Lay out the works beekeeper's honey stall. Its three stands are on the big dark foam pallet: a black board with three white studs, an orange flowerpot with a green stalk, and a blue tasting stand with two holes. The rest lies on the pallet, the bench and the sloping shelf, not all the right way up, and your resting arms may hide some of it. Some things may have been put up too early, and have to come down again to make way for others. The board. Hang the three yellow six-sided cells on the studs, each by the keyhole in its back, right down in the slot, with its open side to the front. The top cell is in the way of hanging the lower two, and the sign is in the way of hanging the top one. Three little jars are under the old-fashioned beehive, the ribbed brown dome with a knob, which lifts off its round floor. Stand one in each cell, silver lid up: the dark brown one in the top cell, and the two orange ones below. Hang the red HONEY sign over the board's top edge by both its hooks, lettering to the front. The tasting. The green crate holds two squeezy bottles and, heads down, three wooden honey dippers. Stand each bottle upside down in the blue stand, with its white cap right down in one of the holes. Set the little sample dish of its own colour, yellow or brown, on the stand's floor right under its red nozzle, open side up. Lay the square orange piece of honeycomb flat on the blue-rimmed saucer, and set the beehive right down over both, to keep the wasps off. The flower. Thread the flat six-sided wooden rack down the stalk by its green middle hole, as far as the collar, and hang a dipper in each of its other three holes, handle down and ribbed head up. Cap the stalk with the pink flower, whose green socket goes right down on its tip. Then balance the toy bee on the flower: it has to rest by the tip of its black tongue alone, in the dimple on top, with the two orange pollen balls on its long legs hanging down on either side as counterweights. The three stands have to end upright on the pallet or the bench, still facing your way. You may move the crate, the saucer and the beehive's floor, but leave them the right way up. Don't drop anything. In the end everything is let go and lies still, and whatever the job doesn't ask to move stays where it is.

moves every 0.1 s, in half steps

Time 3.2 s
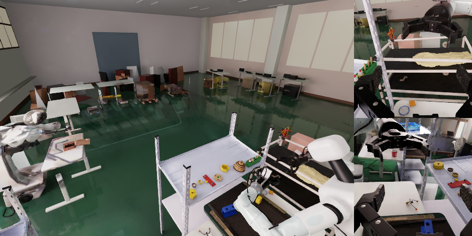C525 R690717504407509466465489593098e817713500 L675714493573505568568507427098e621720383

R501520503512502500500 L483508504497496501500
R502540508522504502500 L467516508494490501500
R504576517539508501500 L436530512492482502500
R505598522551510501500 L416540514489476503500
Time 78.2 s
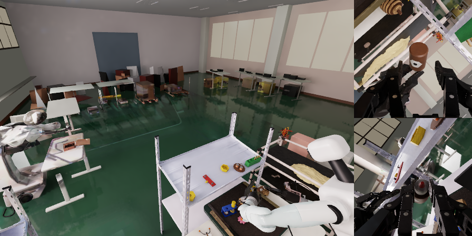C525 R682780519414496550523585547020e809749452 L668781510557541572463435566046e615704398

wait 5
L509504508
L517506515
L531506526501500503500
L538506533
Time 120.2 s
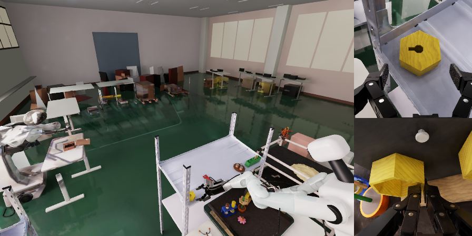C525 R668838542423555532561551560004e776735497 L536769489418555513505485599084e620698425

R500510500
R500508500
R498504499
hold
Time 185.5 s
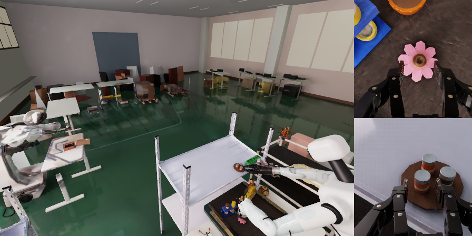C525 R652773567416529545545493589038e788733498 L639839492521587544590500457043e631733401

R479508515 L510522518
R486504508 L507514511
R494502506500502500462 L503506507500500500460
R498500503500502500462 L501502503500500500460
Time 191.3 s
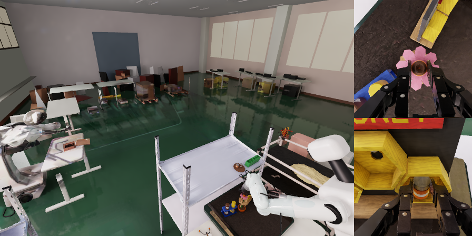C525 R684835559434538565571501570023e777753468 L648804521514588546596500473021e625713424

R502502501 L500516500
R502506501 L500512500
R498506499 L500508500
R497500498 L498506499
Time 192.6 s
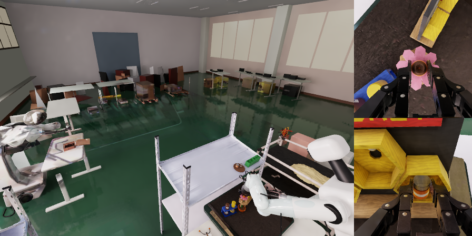C525 R684836560434537566571502570024e776753469 L648807521513588546596500473021e626714424

R500500500502500501516 L500500500500500500515
R498500499500500500514 L500500500500500500513
R496496500
hold
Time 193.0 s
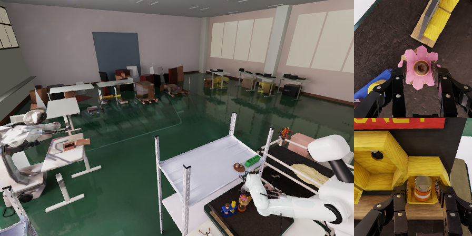C525 R684836560434537566571501570038e775753469 L648807521513588546596500473035e626714424

R504504500
hold
R505498492 L500488496
R513498482 L497478489
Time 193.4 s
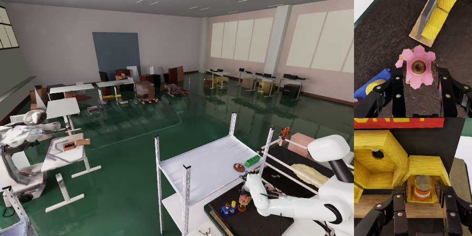C525 R684835558434537566571501571038e777753468 L648806520514588546596499472035e625714423

R536504468 L488460481
R549504460497500501500 L482446472
R539482472493492503500 L450474455502494501500
R525460490493486503500 L422510440502490501500
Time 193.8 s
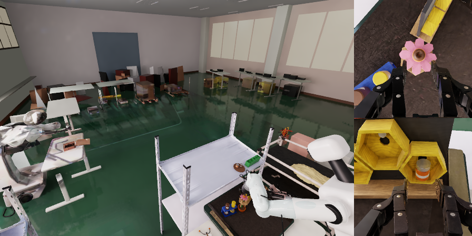C525 R691832552431537562568505573038e790752465 L644799514513587547596499474035e621711416

R516444501495484504500 L402546423499484502500
R516452493492484505500 L403556421499482502500
R516424493495478504500 L403560421498480503500
R515392495499472502500 L406562420500480504500
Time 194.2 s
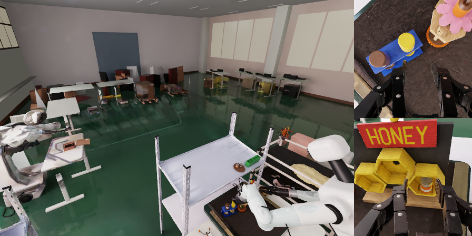C525 R693821550423537552559511580038e805745474 L628808503508587549599501483035e618713402

R512378496508466498500 L406562420500480507500
R511382490513464494500 L405562415499478509500
R493382493518462490506 L409560415501478510500
R477380500522462488506 L414560416501478510500
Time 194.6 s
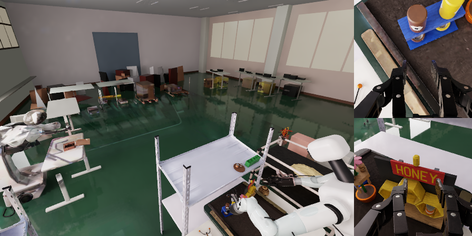C525 R692794548412537531535503594041e818721493 L608820488494586551600508499035e619716386

R468412510518474490505 L414562411503478511500
R468444518514486492500 L414560411503478514500
R465462514510490492500 L414562407503476514500
R463456517509490494500 L420562408503476514500
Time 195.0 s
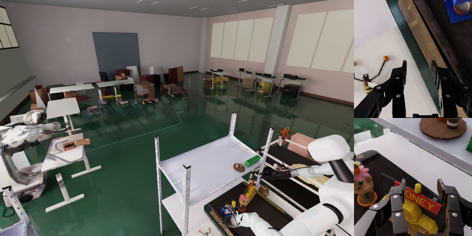C525 R685781551411539525524493597044e814708504 L590830474477582552597517516035e623719374

R441450534509492494500 L421562411504476517500
R417448547507496493500 L426566411506478518500
R400446558506502494500 L442568419506480513500
R401456561503506495500 L453570421504480512500
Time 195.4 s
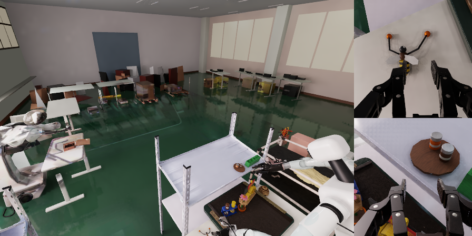C525 R669771561413542525523489597044e801699513 L571838459458574552590529532035e631728367

R408468561498508496500 L468552445504484509500
R414470559497510498500 L488544462505488503500
R437480545497508498500 L499524483503494499500
R454486528498506499500 L501510494
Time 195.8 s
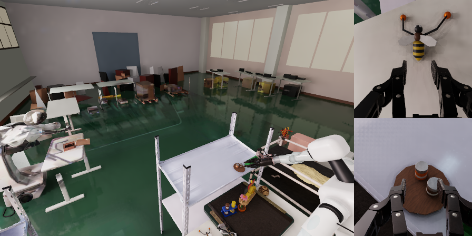C525 R654766571415544530529491595044e784693519 L568845452452572550587531539035e638735366

R482496514
R492500505 L502500504
R502502504 L502500504
hold
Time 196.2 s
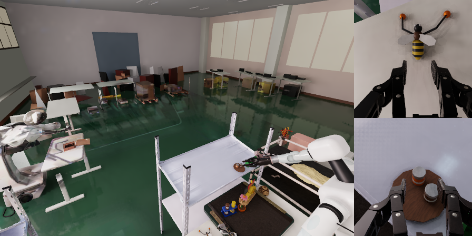C525 R652766572415544530530491595044e781692519 L568845452452572550587531539035e638735366

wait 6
R491506504 L495506508501500503500
R482510506 L489512514
R469516504 L484520523
R462518505 L478522528502500504500
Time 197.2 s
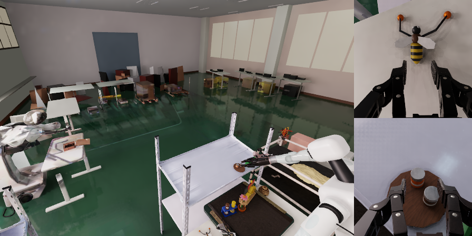C525 R650768574416544531530491595044e778694519 L567848454452572550587531538035e638737370

R461520506 L474520531
R462518507 L480526528
R472512504 L483518520
R481506500 L482504517
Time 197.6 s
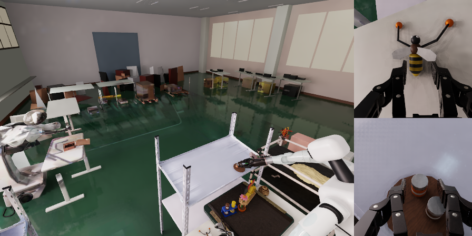C525 R643772576416544531530491595044e769697519 L564852459451570551587532539035e638739377

R500500500 L500500500
R500500500 L500500500500500500500
L504504486
R495498497 L503498492
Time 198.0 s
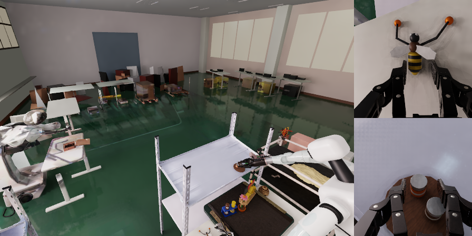C525 R643772576416544531530491595044e769697518 L565852459451570552587531539035e638739378

R498500496 L501498494e501500491
R497500498 L497502489
L495500492
R497498498 L495500492
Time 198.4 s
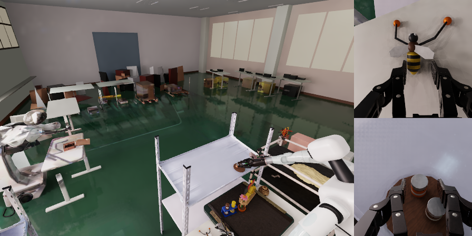C525 R643772576416544531530491595044e769697518 L565852459451571552587531539035e638739377

L497500493
L499500494
hold
hold
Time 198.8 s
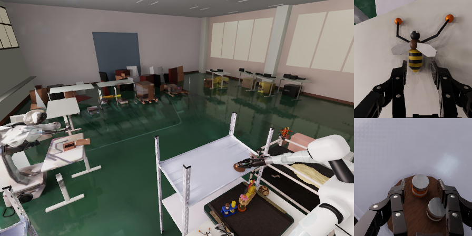C525 R643772576416544530530491595044e769697518 L565852458451571551587532539035e638739377

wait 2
L497500501
R497498501 L494500501
R496498500 L491498504499500502496
R497498498 L488494504
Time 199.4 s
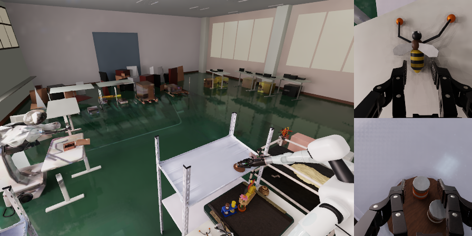C525 R642772575415544530530491595044e768697518 L564852458451571551587532538033e637739378

R498500499 L492498505
R497500501 L497502505
R499500502500500500460 L497504505
R501500503500500500460 L499506509
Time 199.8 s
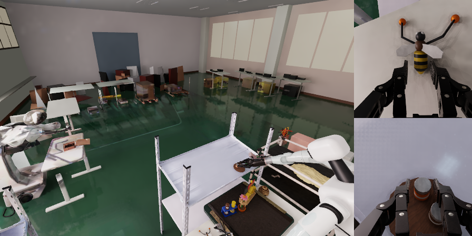C525 R642772575415544530530491595028e768697518 L562852458451571550586533538031e637738379

R502502501500500500468 L499504509
R500502500501500498478 L499502509
R500502500501500498478 L500502507
R500502500500500500478 L501502506
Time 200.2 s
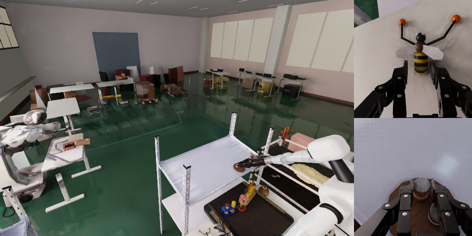C525 R642771575416544530530491595023e768697518 L562853458451571551586533538031e637738380

R501496498 L503502507503498499469
R502492497 L504502505501498498469
R502482497 L505504503500500500480
R502474501 L504504500500502500482
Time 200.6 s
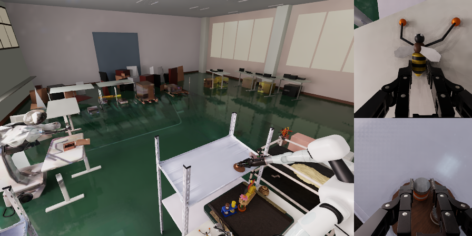C525 R642770574415544530529491595023e769696519 L562852459450570551586533539019e637739381

R509456489498498499490 L503504499500500500482
R518444476497496498490 L501502498498500499482
R532476445492486495490 L502498497
R546522415486478492490 L501494498
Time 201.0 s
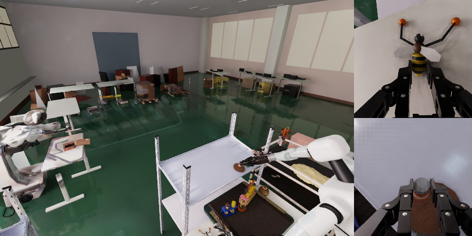C525 R646764565415547522522496597023e774685520 L563852460451571551586532539019e636738380

R553548399484478488490 L499484497
R552546398486482489490 L495474497
R551546402487484487490 L494458499
R554550406487488487490 L493450496
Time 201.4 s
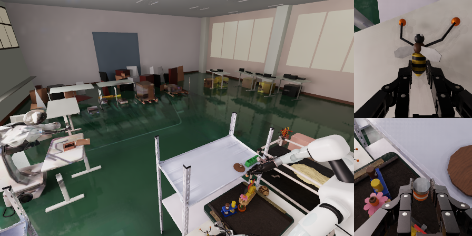C525 R657774545417556506510505599023e779681520 L563847460451571551587532539019e636737376

R552558417491494488490e532504498 L493464496
R553574422492496486490e530516497 L492486495
R548594450494502487490 L492496497
R539604472496508488490 L494494501
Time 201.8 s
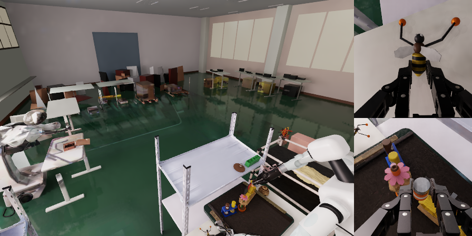C525 R667790531423564502510509599023e784686520 L563845459451571550587532538019e635735373

R532616487498514487490 L493492503
R521614492499518490490 L493492503
R514616490501520494490 L494496501
R510620487503522495490 L496498500
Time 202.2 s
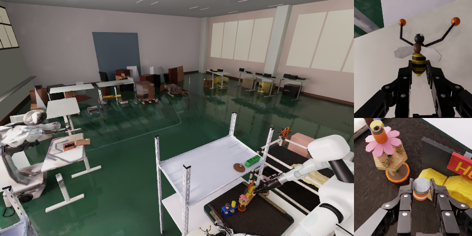C525 R671814529428568511523508597023e785705516 L563844459451571551586532539019e635735373

R508594484505522496490
R505566484506520499490
R500552486506518501490
R502554485504518500490
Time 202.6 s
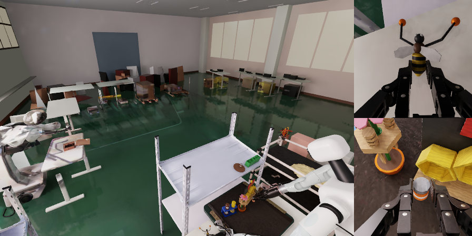C525 R672828526431568524536505593023e787726504 L562844459451571551586532539019e635735373

R504538486505520503490
R504520490508522505490
R504514490508520505490
R500512488507520507490e496556431
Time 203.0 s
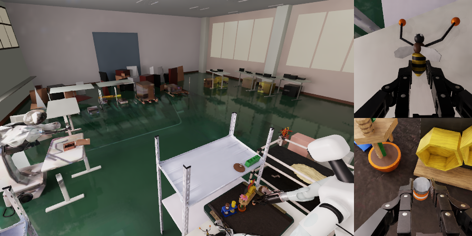C525 R672834524433565537550502587023e788740490 L562844459451571551586532539019e635735373

R496504514510526511490
R492496532513530513490
R491492537511526512490
R492494528506516509490
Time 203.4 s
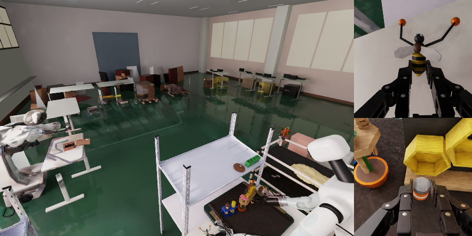C525 R671834529436557553564501576023e785750476 L562844459451571551586532539019e635735373

R496494518505508503490
R497496508
hold
R501498503
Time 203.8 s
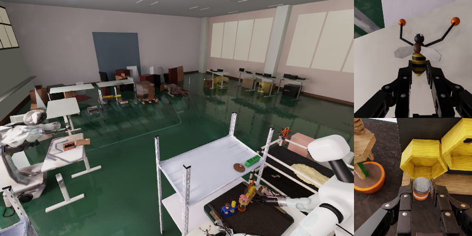C525 R670833530437555555566500575023e783751473 L562844459451571551586532539019e635735373

R501498503
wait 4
R496500507501500503490 L513490510496506502490
R490500513503500507490 L526480519492512502490
R487500513506500506490 L541466533489520503490
R485502509504498505490 L543458534486524503490
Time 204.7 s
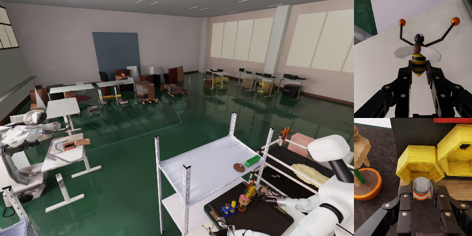C525 R669833533436552557567501574023e782752472 L568842462454573550589535530019e633733372

R488500504 L525462527492516502490
R488502511 L521458527491516504490
R479500518 L531452529488522504490
R483498516 L526458530493518503490
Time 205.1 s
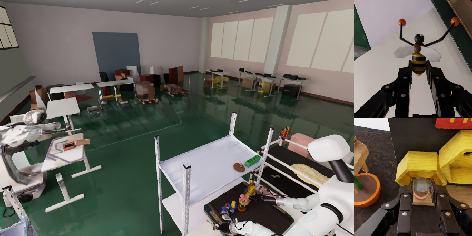C525 R666833536435551556566501575023e779752472 L576834468461577551592538513019e627725373

R483500513 L513454532492520505490
R483504516e476492520 L521452534488526504490
R484498514e480492521 L512452538493520503490
R494498506 L502444546494520506490
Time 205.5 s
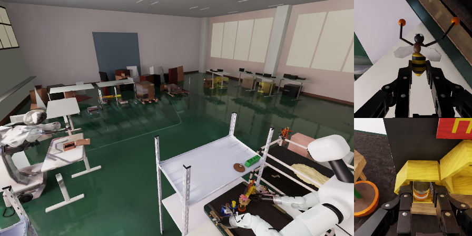C525 R663833538435551556566502575023e776751475 L581827473468580550592540496019e622718376

R498502499 L512446545490526505490
L509450546495520504490
R499504502 L505446545496518502490
R499506502 L520448540492524502490
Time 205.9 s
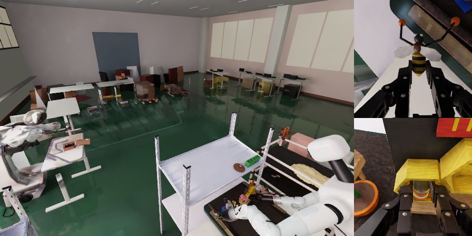C525 R663834538435551556566502575023e776751475 L584820479474583550589540480019e618713381

R498504499 L509452539496516502490
L516452543498518503490
Re495494511 L534454540493524503490
Re494494513 L526460537496518502490e488474530
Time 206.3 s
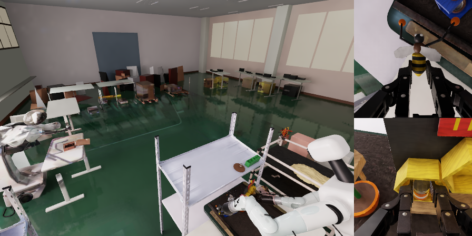C525 R663834538435551556566502575023e775750476 L589811486480585549584540465019e616708387

L530456542496518502490e490474531
L540454539493524503490
L531458541499518502490
L538464538499518502490
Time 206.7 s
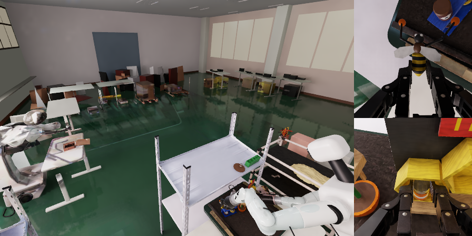C525 R663834538435551556566502575023e775750476 L594804491485586549579540454019e614704392

L548466532494524501490
L543470534497518501490
L542470535499516502490
L554474531496522502490
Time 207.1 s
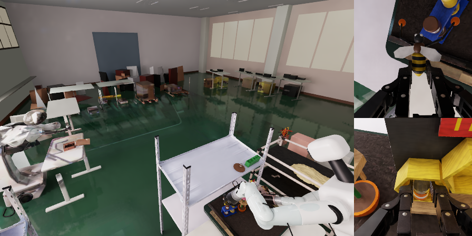C525 R663834538435551556566502575023e775750477 L603799496490588547571539442019e614702398

Re495494511 L549478531498518499490
Re495494511 L550480529498518499490
L558482524496520502490
L551484524499516502490
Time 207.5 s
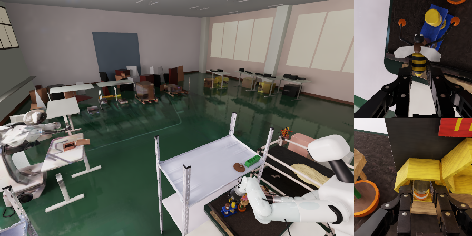C525 R663834538435551556566502575023e775749478 L613795501496589546564538433019e614700404

L553486528499518502490
L560492528497520501490
L554492527498516499490
L553494528500516500490
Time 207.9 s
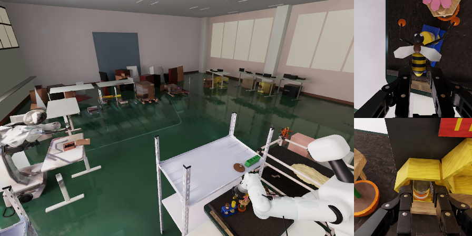C525 R663834538435551556566502575023e775749478 L622794505501589546556537426019e615699410

L555498529499518502490
L551500527499516502490
L545502526500512500490
L537504523498512499490
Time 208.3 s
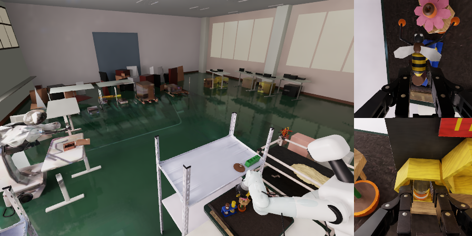C525 R663834538435551556566502575023e775749478 L631794510505589545548537421019e617699415

Re494496510 L536504522497512501490
Re494494510 L531502519500508500490
L525502516500508500490
L514502508
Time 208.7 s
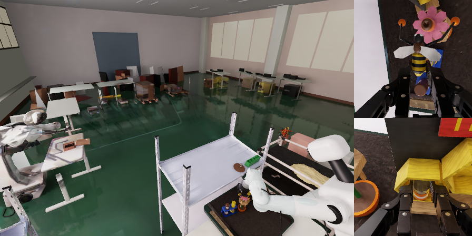C525 R663834538435551556566502575023e774749479 L635794513507589544544537418019e618700419

L515502507
L514502508500504500490
L517502511
L517502511500504500490
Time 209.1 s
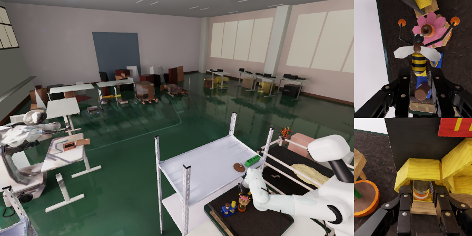C525 R663834538435551556566502575023e774749479 L637794514508590544543536417019e619700421

L517502511499506502490
L512502507
L508500505
hold
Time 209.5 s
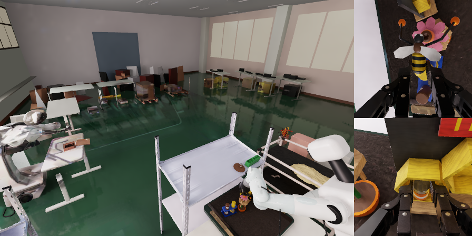C525 R663834538435551556566502575023e774749479 L639795515508590543541536416019e620700423

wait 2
L500508500500502496490
L500514500501504491490
L498518499500500493490
L497518498
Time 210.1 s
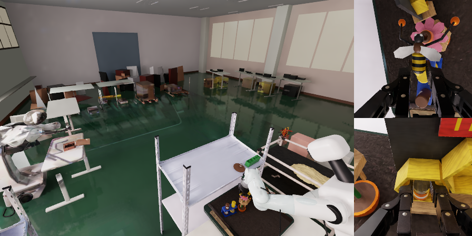C525 R663834538435551556566502575023e774749479 L639797515512589543541535416019e620701423

L503514499
L503512499
L503514499
L503514499
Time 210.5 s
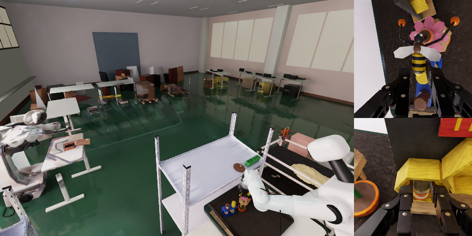C525 R663834538435551556566502575023e774749479 L639799515512589543541535416019e620702422

L503512499
L503508499
L503504499
L503502499
L503502499
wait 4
R500500500502500501514 L501500498
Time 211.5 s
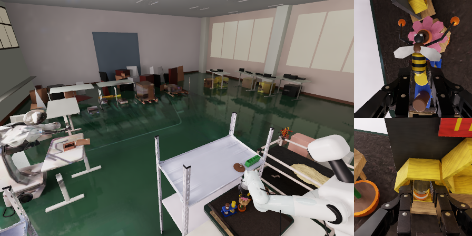C525 R663834538435550556566502575023e774749479 L639800515512589543541535416019e621703422

R500500500502500501508 L501502498
R500500500501500498506
R491490499 L499502497
R501492494 L498502499500498500515
